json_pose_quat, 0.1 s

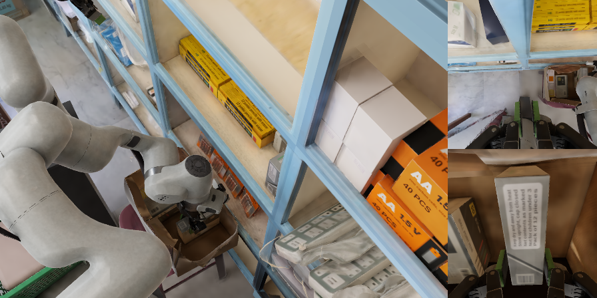R 241 -67 -314, -16 -1 -99, 7 -100 0, 49. L 225 301 262, 37 4 -93, 11 -99 0, 17. Camera 98 -555 1050, 24 43 -87, 87 -49 0
{"right": {"position": [0.241, -0.067, -0.314], "rotation": [0.005, 0.996, 0.035, -0.078], "gripper": 0.049}, "left": {"position": [0.225, 0.301, 0.262], "rotation": [0.008, -0.980, -0.052, -0.189], "gripper": 0.017}}

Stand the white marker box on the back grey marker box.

{"right": {"position": [0.246, -0.069, -0.323], "rotation": [0.003, 0.997, 0.038, -0.070], "gripper": 0.050}, "left": {"rotation": [0.008, -0.980, -0.053, -0.190]}}
